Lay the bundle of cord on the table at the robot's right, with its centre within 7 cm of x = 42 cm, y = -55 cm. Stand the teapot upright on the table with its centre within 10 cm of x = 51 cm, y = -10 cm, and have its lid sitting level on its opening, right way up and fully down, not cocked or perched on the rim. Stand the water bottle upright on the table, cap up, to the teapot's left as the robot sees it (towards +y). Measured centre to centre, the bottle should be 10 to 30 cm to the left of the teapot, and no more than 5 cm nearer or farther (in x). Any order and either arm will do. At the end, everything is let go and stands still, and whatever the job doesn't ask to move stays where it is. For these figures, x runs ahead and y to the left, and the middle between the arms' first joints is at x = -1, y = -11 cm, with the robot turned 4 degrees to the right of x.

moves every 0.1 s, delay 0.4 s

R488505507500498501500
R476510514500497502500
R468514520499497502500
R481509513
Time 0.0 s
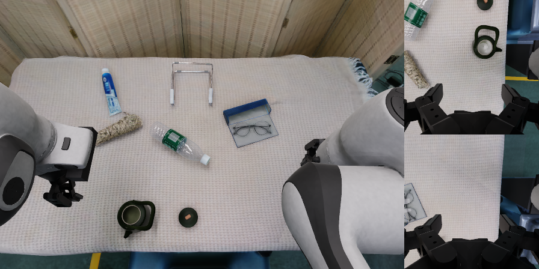C566 R558643281502600499499499400085e553556164 L434642286502600498497498400085e428557168

R482507512500498502500
R477508514500497503500
R468513519499496503500
R480509514
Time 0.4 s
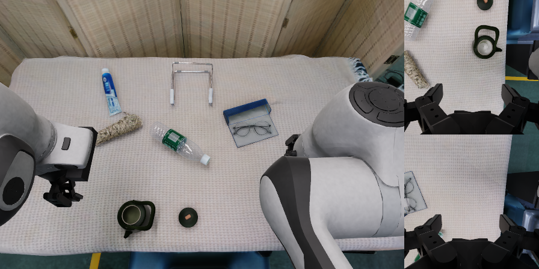C566 R549647285500600498503498400085e554553170 L434642286502600498497498400085e428557168

R482507512500498502500
R478508513500497502500
R469514518499497502500
R480510514
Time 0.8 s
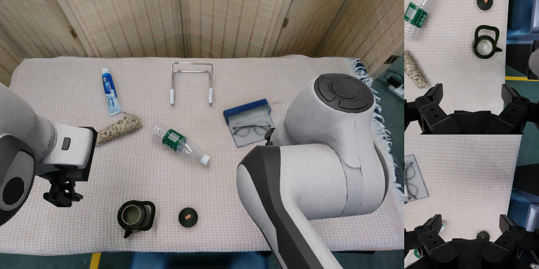C566 R539651291497600498507498400085e554551179 L434642286502600498497498400085e428557168

R482507513500498502500
R477507514500497503500
R468513518499496503500
R480511513
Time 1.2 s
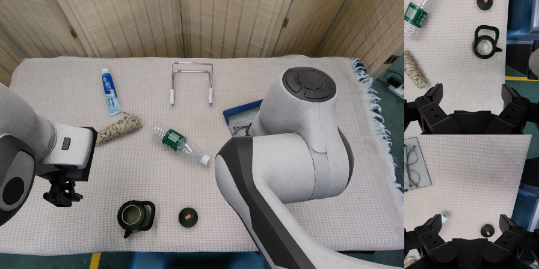C566 R530655296494600497511497401085e553549188 L434642286502600498497498400085e428557168

R483507512500498502500
R477508513500497502500
R468513519499496503500
R479511514
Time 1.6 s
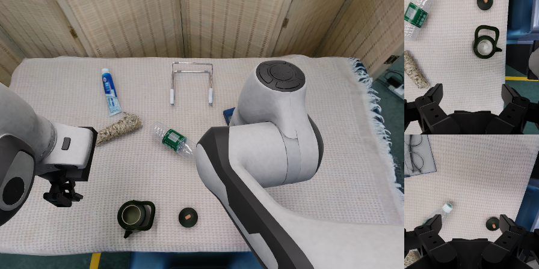C566 R520659302491600496515497401085e552549198 L434642286502600498497498400085e428557168

R483507513500499502500
R478507513500497502500
R468513518499496502500
R479511514
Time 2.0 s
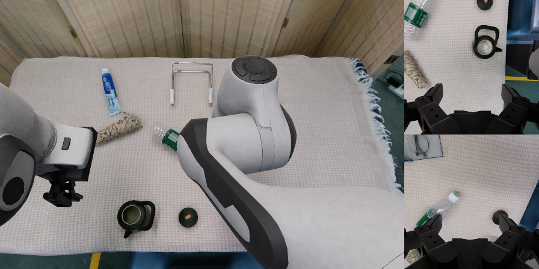C566 R510663307489599494520497402085e550549207 L434642286502600498497498400085e428557168

R483508513500498502500
R478507513500497502500
R468513518499497503500
R479511514
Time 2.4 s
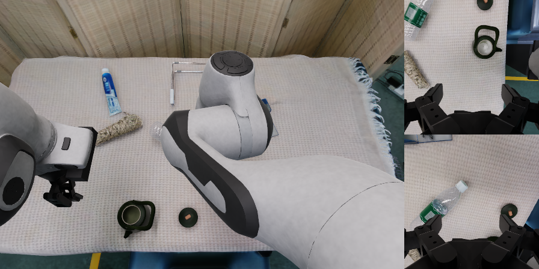C566 R500667312486599493524496403085e547551217 L434642286502600498497498400085e428557168

R482508513500498502500
R478507513500497502500
R468513518499496503500
R480511513
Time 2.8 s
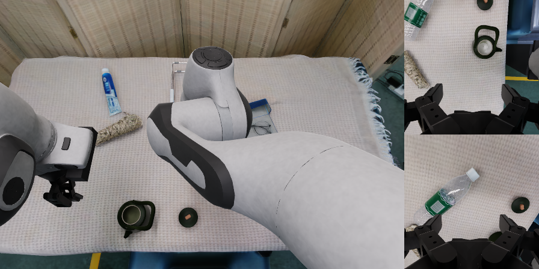C566 R491671318484598492527497404085e544554226 L434642286502600498497498400085e428557168

R483508513500498501500
R478507514500497502500
R468513518500496502500
R480512513
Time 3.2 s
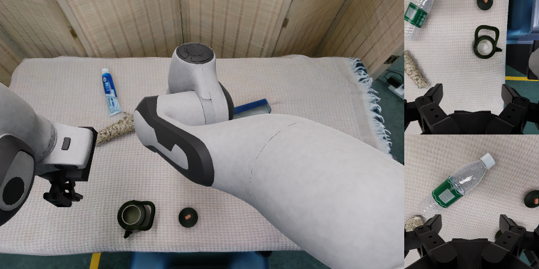C566 R481675323481598490531497405085e541559235 L434642286502600498497498400085e428557168

R483508513500498501500
R478507514499497502500
R469514518499496502500
R480512513
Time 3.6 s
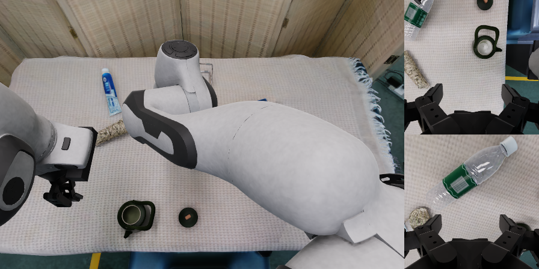C566 R471679328479597489535498407085e537564243 L434642286502600498497498400085e428557168

R482507512499498501500
R478506514499497502500
R469513519499496503500
R480513513
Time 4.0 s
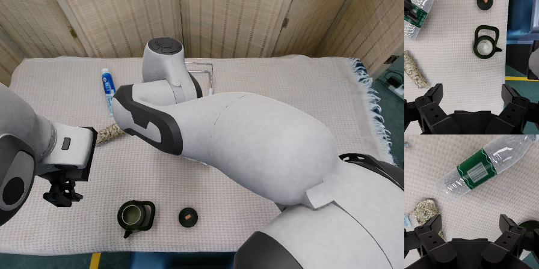C566 R462683334477597488539498408085e533571250 L434642286502600498497498400085e428557168

R483508512499498501500
R478506514500497501500
R471512517499496502500
R479512512
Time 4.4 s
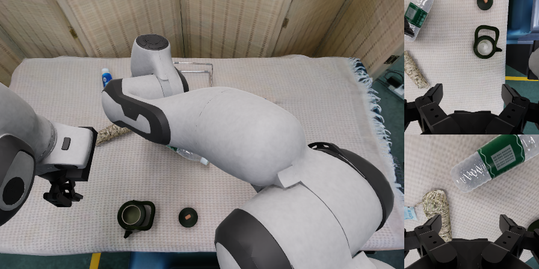C566 R452687339474596486543499410085e529580257 L434642286502600498497498400085e428557168

R487506511499498501500
R488502510
R485506509500498501500
R487509507
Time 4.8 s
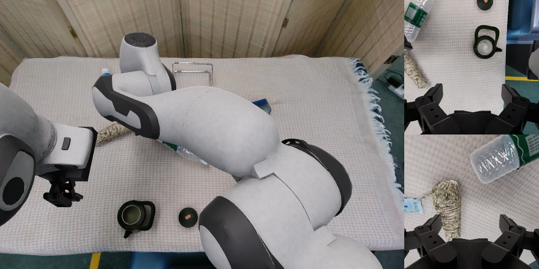C566 R442691344473595484547499412085e525590262 L434642286502600498497498400085e428557168

R492505506
R494502505500499500500
R494502504
R494504504499499500500
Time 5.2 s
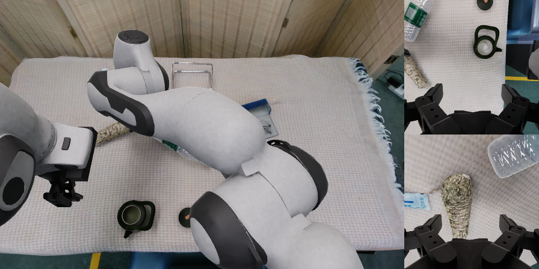C566 R437693348471594484549500413085e521598265 L434642286502600498497498400085e428557168

R495504504
R495503505500499501500
R496502503
R498501501
